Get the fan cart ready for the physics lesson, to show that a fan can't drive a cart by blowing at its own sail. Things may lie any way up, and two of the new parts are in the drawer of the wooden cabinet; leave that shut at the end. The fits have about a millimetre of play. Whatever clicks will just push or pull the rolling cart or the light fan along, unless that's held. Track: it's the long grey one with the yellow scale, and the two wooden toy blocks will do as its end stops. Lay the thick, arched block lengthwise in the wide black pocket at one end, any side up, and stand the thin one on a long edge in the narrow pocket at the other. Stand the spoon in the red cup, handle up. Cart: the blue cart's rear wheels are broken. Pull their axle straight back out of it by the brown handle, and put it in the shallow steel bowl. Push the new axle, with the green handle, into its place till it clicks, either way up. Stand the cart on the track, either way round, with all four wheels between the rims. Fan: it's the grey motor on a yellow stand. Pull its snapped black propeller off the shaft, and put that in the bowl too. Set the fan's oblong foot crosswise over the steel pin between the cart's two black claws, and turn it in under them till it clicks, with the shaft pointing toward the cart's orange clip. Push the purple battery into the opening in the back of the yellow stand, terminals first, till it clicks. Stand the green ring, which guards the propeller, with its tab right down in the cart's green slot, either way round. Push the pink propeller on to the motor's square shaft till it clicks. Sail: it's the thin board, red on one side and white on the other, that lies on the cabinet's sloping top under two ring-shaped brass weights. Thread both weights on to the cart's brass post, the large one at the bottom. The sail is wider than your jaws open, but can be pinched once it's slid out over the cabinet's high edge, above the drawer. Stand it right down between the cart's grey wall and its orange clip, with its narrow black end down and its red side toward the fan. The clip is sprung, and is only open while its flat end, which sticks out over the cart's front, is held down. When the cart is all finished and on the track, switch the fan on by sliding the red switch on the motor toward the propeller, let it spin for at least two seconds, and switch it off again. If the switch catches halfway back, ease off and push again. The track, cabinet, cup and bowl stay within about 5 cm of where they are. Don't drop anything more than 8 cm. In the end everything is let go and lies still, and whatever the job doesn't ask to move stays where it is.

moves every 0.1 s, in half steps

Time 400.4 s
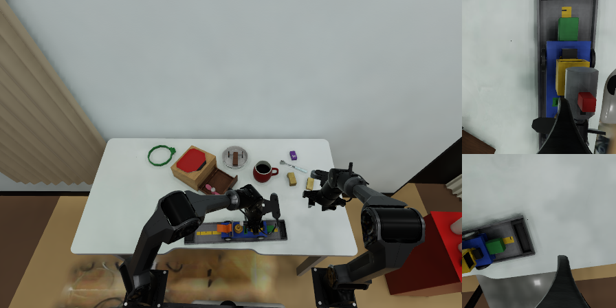C555 R575723340491600501596509474045 L521731330517598501503501400044

R395522478471578526500 L419388485508502492500
R393522478471578526500 L410390473513504487500
R393522478469578526500 L409396459524506472493
R393524478469578526500 L413400453536506458493
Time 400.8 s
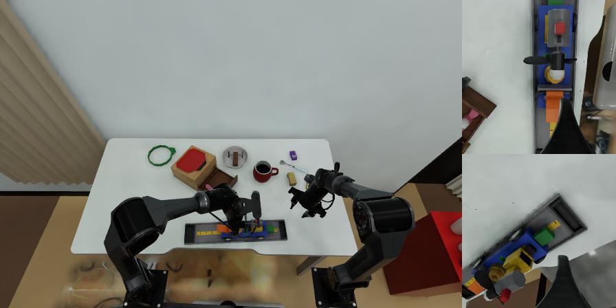C555 R558726336475597493573514434045 L504715324524597507504506400040

R395524478471576526500 L421408455550506439500
R394526476471576526500 L429412456560506428500
R399526478471576526500 L446440467564508428500
R401524480471574524500 L460462474564508432500
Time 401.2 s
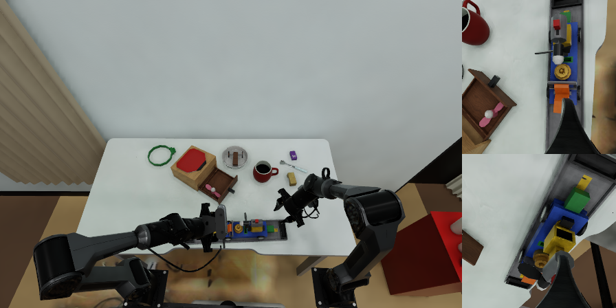C555 R541730333459591494537510408045 L489706315554578532508533406038

R415522483475564520500 L479500487553510451500
R429518484479552517500 L492526496544510467500
R451514487485536511500 L507562510529508488500
R467512490488524507500 L515590517518506505500
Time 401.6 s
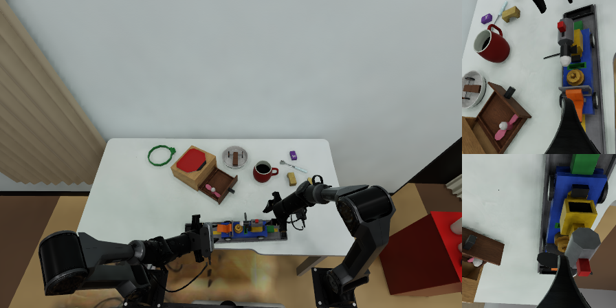C555 R531731332450587498510504401045 L485713314565563542509549413038

R481510491492514504500 L532598526513506509500
R492508492494506502500 L544594535513506509500
R496508492 L571566554514504499500
R497506490 L596538570513502491500
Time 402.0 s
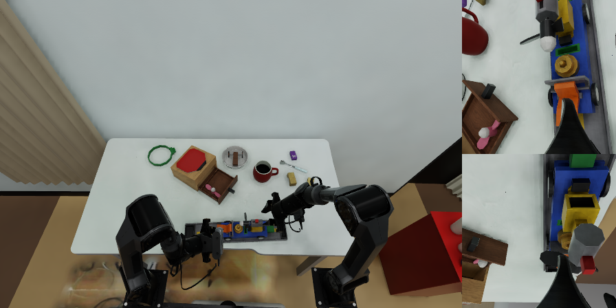C555 R529732332449586500504502400045 L489733317559570541500551414038

R498506492 L590514567511500489500
R498506492 L571502554510500491500
R498506492 L542496532506502496500
R498506492 L523494519
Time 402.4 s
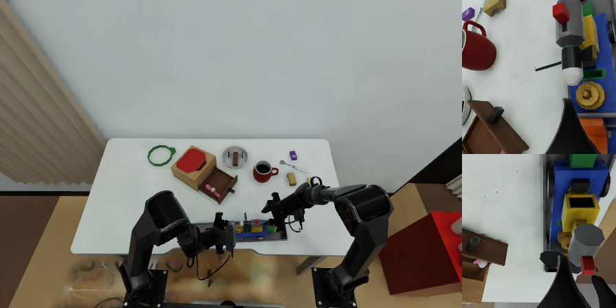C555 R529732332449586500504502400045 L500737325561566544502554416038

R498506492 L515492511
R498504492 L513490509506502496500
R498502494 L515488509506502496500
R498502496 L515486509506502494500
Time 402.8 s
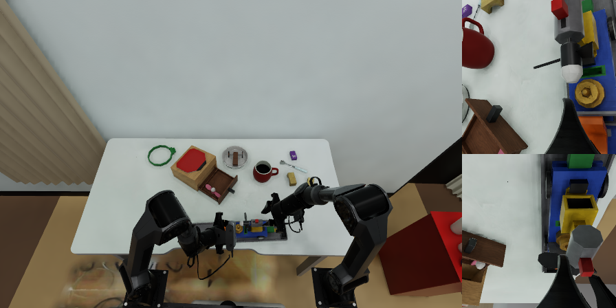C555 R529732331449586499504501400045 L500738325560567543502553415038

R500502496 L515484509506500494500
L515484509506500494500
L515484509506500494500
L515484511506500494500
L515482511506500494500
L515482511506500494500
L515484511506500494500
L515484511506500494500
L515484511506500494500
L515484511506500494500
L515484511506500494500
L513484509506502494500
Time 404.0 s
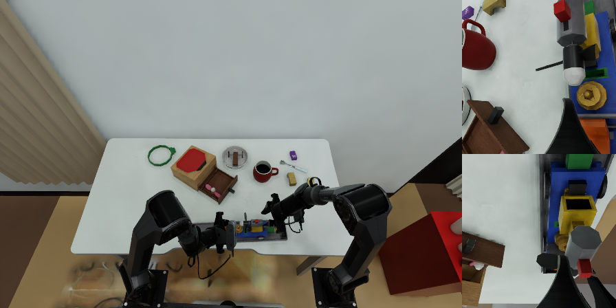C555 R529733331449586498505501400045 L501737326561566544502554416038

L510488505504500496500
L506490504
L506492504
L504492502
L504492502
L504494502
L504492502
R494510500 L504492502
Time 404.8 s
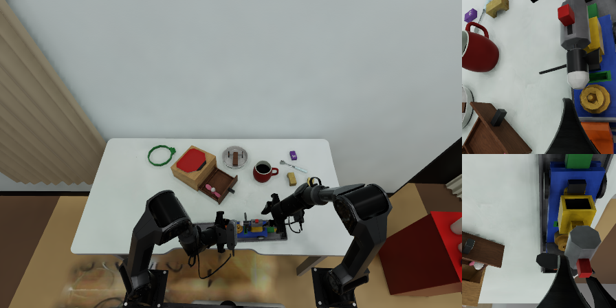C555 R529733331449586498505500400045 L501737326561565544503554416038

R488522501 L504494502
R484530501 L504494502
R484530505 L504494502
R488526507 L504494502
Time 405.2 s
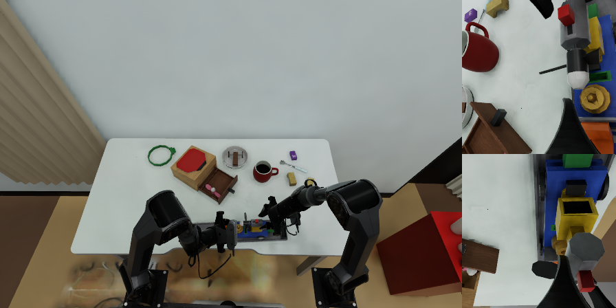C555 R526737330448586496505499400045 L501737326561565544503554416038

R492518508 L504492502
R492514508 L504494502
R492514508 L502496500
R493514510
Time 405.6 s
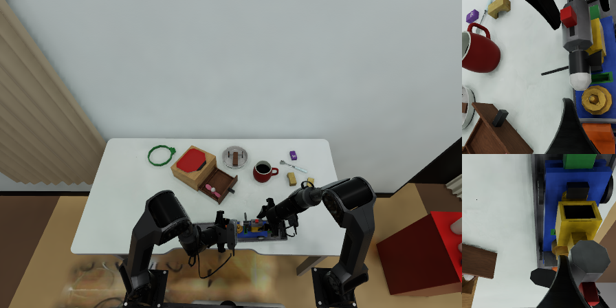C555 R525740329448586496505499400045 L502736327561565545503555416038

R495510510 L502496500
R495508512
R495506512
R497504512
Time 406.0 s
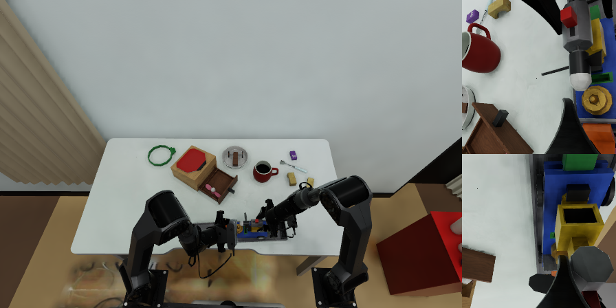C555 R524742329449586496505498400045 L502736327562565545503555416038

R497502514
R497500514504502500460
R497500512504502500460
R499500510504502500471
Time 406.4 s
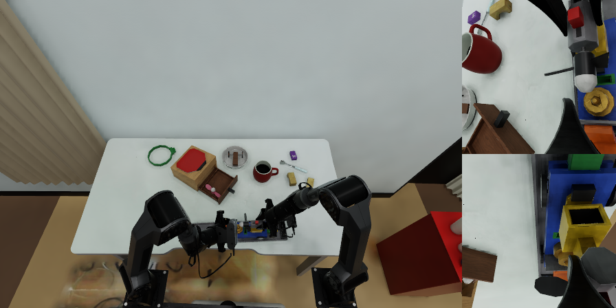C555 R524742329448586497504499400028 L502736327562564545503555417038

R501498510504500498473
R501498510504500498473
R501500510504502498473
R501498510
R501498510
R501500510
R501498510
R501498510
R503498510
R501498510 L508506504504502500500
R501498510 L518512507506504500500
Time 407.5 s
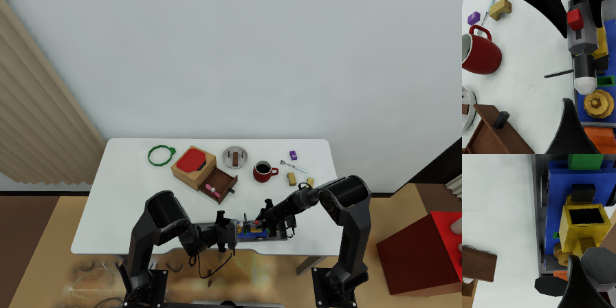C555 R523742329448586497504499400028 L503736327562564545503556417038

R501498510 L525520513508504500500
R501498510 L529524516508502500500
R503500510 L525522515
R503500510 L519518513
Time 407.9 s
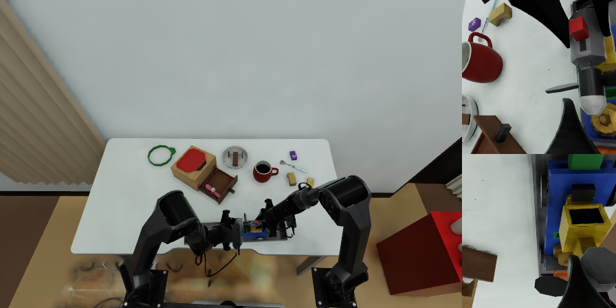C555 R523742329448586497504499400028 L507739329563563546501558419038

R502498508 L513514509
R502498508 L508512508
R502500508 L502508504
R502500508 L500506502
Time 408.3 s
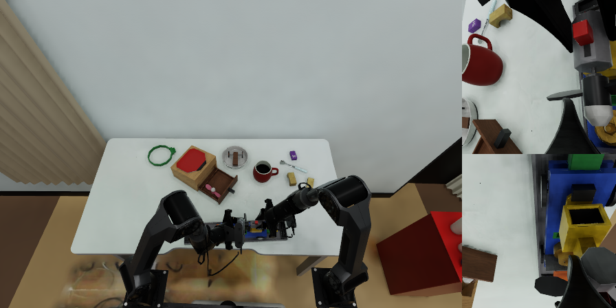C555 R523742329448586497504499400028 L509740330563562546501559419038

R503500510 L498506502500500500462
R502500508 L498506502500500500462
R502498508 L498506502500500500478
R502498508 L498506502500500500482
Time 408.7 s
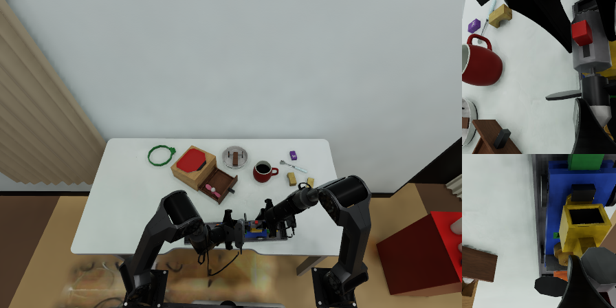C555 R523742329448586497504499400028 L509741330563562546501559419019

R502500508 L498506502500500500482
R502500508 L498506502500500500482
R504500508 L492508500498498502490
R509502510 L488508499
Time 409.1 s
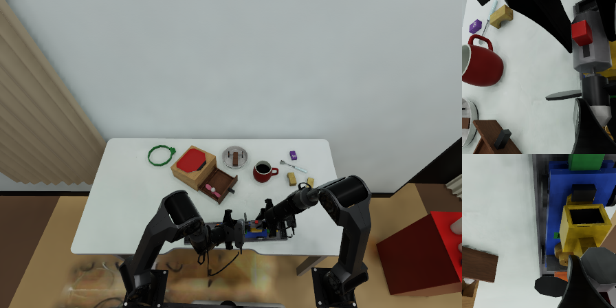C555 R523742330449586497504499400028 L509741330563562547502559419019

R511502509504500496490 L482510499496496506490
R512502507504500496490 L478512499494496506490
R515504509504500494490 L472514498494496508490
R517504509504502494490 L466516498494494508490
R519506509504502494490 L462518498493492510490
R521506509504502492490 L460520498493492510490
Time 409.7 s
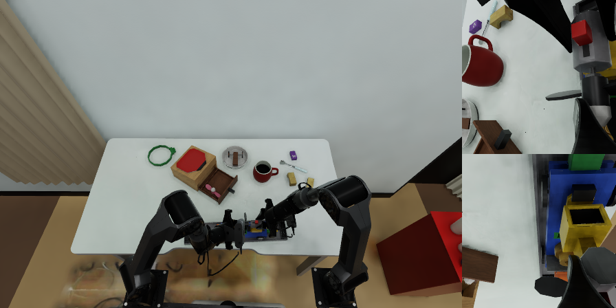C555 R524742330449586497504499400028 L509741330563562547501559419019

R525508509504502492490 L454522499491490513490
R527508510504502492490 L448522499491490513490
R529510510505502490490 L446524497489490515490
R529510510505502490490 L448526497489490515490
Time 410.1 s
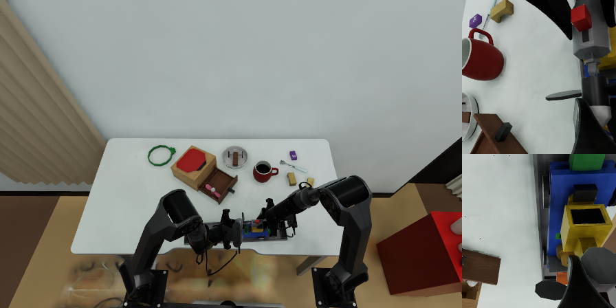C555 R525742330450586498502499400028 L506741331561563547502559419019

R525510509505500490490 L450526495491490515490
R522510507504500492490 L453522493491492513490
R516508505504500494490 L469510492496498506490
R510506505 L484502493500502500490
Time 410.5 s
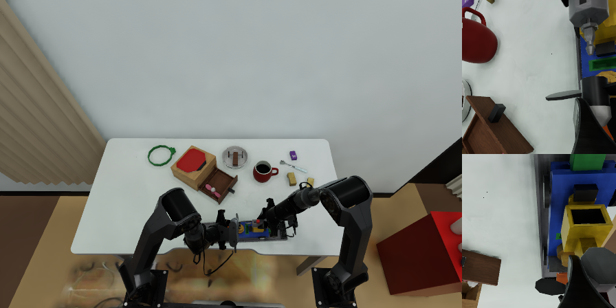C555 R525742330450587498502499400028 L501743331557567548503556417019

R506504504504500498490 L492496494
R502504504502498498490 L496492494502506496490
R500502504502498500490 L496492494502506496490
R496500502 L498490494504506494490
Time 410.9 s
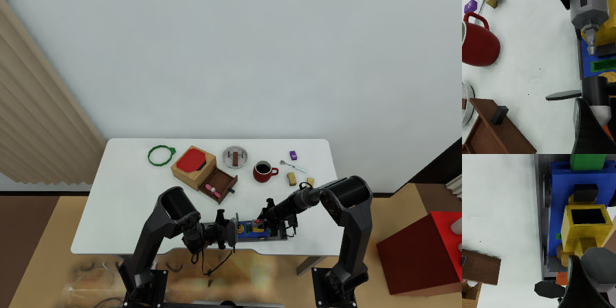C555 R525742330450587498503500400028 L501743331559566547502557418019

R492500504502498502490 L498490494504506494490
R490498503 L498492494504506494490
R492498502 L496496492
R494498504 L494498492
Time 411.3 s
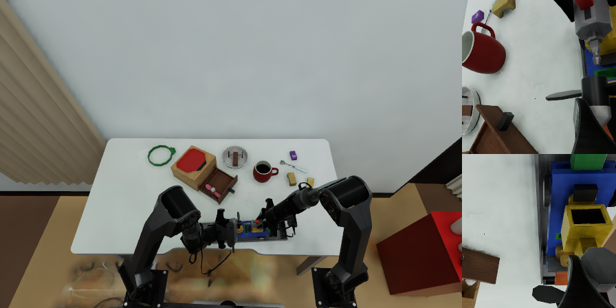C555 R524742330450587498504500400028 L502741331563562547502559420019

R494498504 L494500492
R496498504 L492502492
R496498504 L492502492
R496498504 L494502492
R496498504 L492502492
R496498504 L492502492
R496498504 L492502492
R496498504 L492502492
R496498504 L492502492
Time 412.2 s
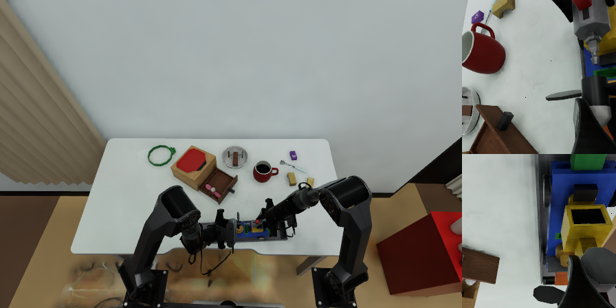C555 R524742330450587498504500400028 L502741331563562547502559420019

R496498504 L496502494
R496498504 L498500498
R496498504
R498498504
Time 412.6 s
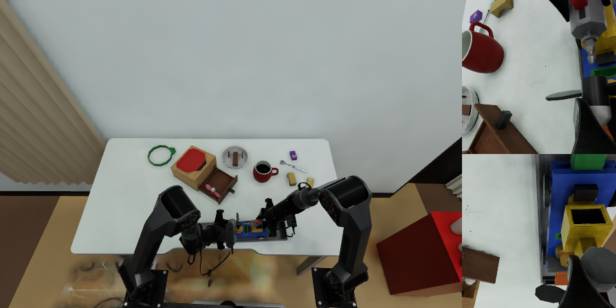C555 R524742330450587498504500400028 L501741331563562547502559419019

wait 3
L500488500
L500478500
L499464512500500504490
L497458522500500508490
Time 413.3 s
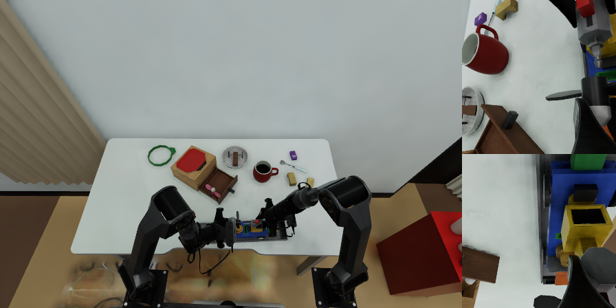C555 R524742330450587498504500400028 L501737331562562547502559420019

L494474560501494512490
L494490595501490512490
L495500622501490516490
L496504632501492518490
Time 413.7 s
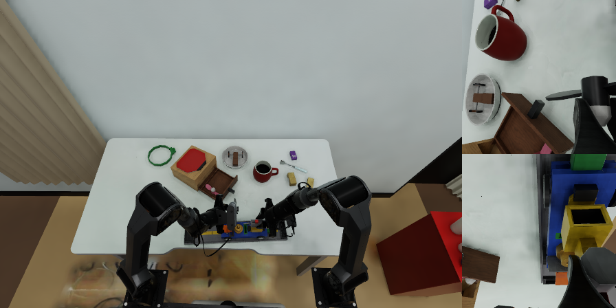C555 R524742330450586498504500400028 L499735347555566551502560420019

L494510633500496526490
L492516629498500530490
L492516629498504536490
L490516629496508540490
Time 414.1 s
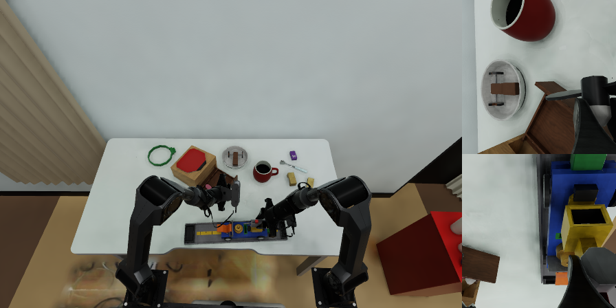C555 R524742330450586498504500400028 L498738369544574551493559420019

L490514629497510544490
L486514629499508548490
L486514629501506548490
L484512629501504548490
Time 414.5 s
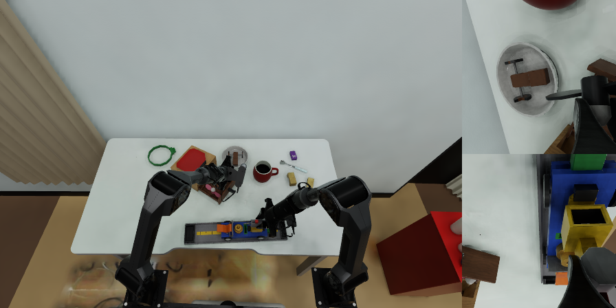C555 R524742330450586498504500400028 L497741391527583549474555421019

L483510625503502546490
L483510619505500546490
L484506599507498542490
L485504583506496540490
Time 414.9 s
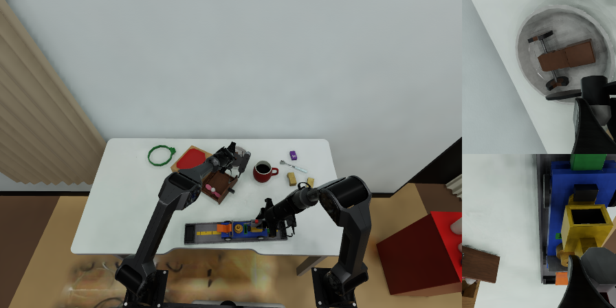C555 R524742330450586498504500400028 L495744411507585552461550423019

L487500557504494534490
L490496537504494530490
L499494514501498518490
L506490502501500510490
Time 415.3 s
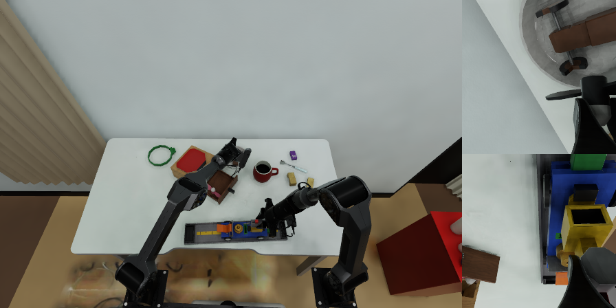C555 R524742330450586498504500400028 L492745418493584553456546423019

L510490497
L510488497
L510488497
L510488497
L510488497
L510488497
L510488497
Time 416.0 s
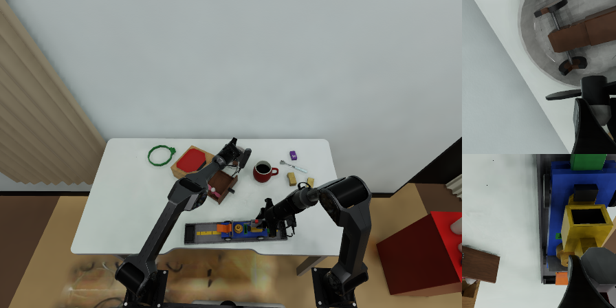C555 R524742330450586498504500400028 L492745418492584553455545422019

L510488497
L508490498
L506492500
L506492500
L506492500
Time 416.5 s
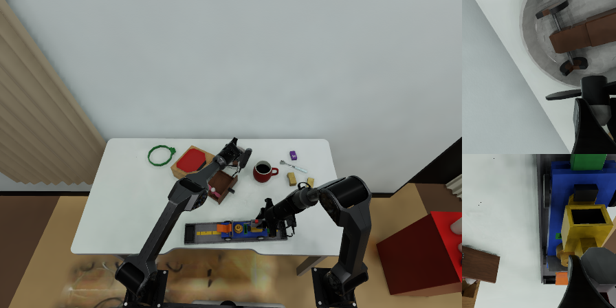C555 R524742330450586498504500400028 L493745418492584553455545423019

L506492500
L506494498
L506494498
L506494498
L506494498
L506494498
L506494498
L506494498
L506494498
L506494498
L506494498
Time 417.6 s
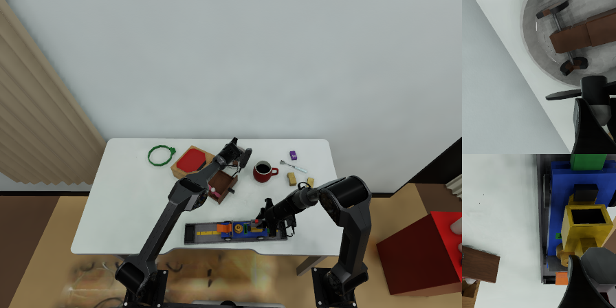C555 R524742330450586498504500400028 L493745417492584553455545423019

L504494498
L504494500
L502496500
L500496502
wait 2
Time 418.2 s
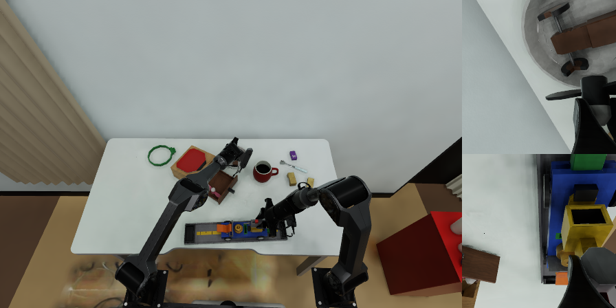C555 R524742330450586498504500400028 L494744417492584553455545423019

hold
hold
R498502496498498502514 L500512502
R496504492496498502514 L500528502
R496504492496498500513 L498538502
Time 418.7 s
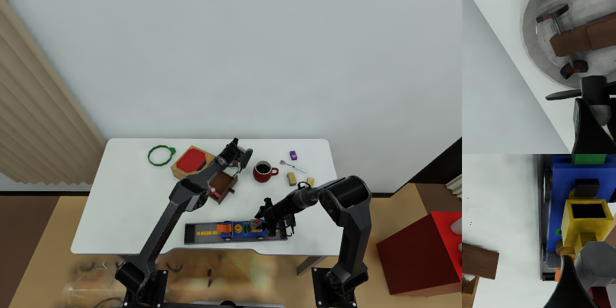C555 R523741330448585498505500400040 L494746417492584553455544423019

R502508492 L498542502
R510502493 L502538506
R518494493 L502532508
R528476492 L502518508504498496490
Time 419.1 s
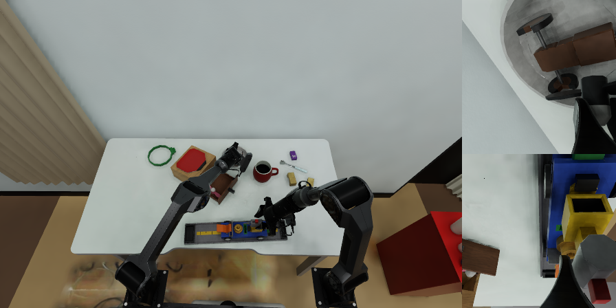C555 R522740331448585497505500400042 L493753417491585552454543422019

R536464494 L502508506504498496490
R535472490 L500500506504498496514
R531484486496500496500 L500498504502498496513
R521498485496500496500 L500500502502498498511
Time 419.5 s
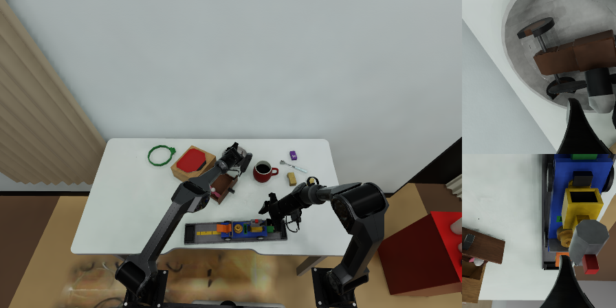C555 R526733332447585498505501400042 L494753417492584553455544423030

R515506485496500496500
R511510487496500494500
R511512487496500494500
R511512487
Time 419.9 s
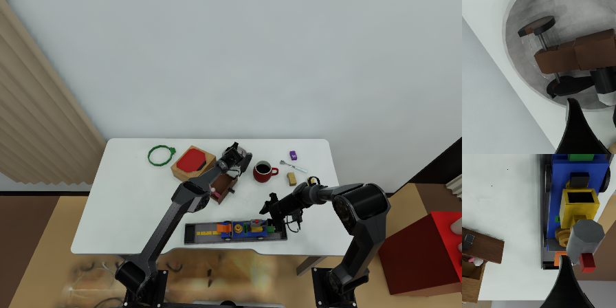C555 R527732331448585498505500400042 L494753418491584554455545423031

R509512489 L502494496
R507512490 L501486490
R507512490 L502466474498502498500
R507512490 L504450464
